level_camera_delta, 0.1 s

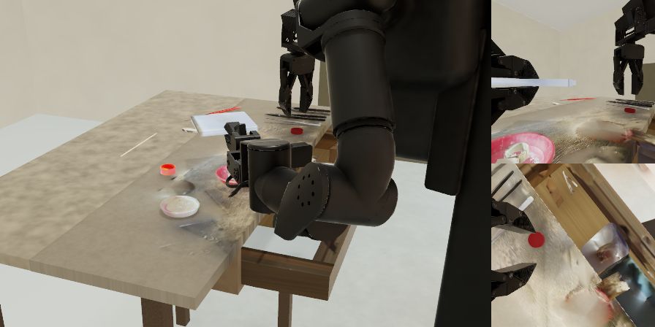R 142 470 1527, -1 100 0, -83 -1 -56, 50. L -33 433 1243, -26 1 97, 0 100 -2, 12. Camera 542, 0 38 92, 100 -1 0

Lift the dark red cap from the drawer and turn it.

R510509521500498500501 L509509477495500498488
